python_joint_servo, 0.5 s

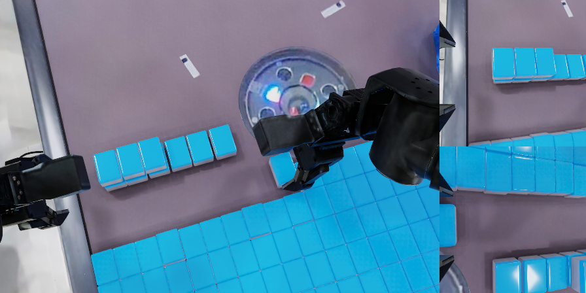R joints -29 -35 61 -89 8 30 54, 397 -109 43, -1 41 -91, 100 4 1, 65. L joints -31 60 -61 -104 -3 29 -45, 428 259 110, 23 -29 -93, -97 -1 -24, 65. Camera 158 64 925, 32 -8 -94, -25 -97 0
right.servo_j([-0.506, -0.610, 1.065, -1.546, 0.137, 0.532, 0.943])
right.gripper.move(0.065)
left.servo_j([-0.535, 1.048, -1.057, -1.818, -0.060, 0.503, -0.788])
left.gripper.move(0.065)

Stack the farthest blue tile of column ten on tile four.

right.servo_j([-0.507, -0.590, 1.076, -1.495, 0.145, 0.498, 0.934])
right.gripper.move(0.066)
left.gripper.move(0.066)
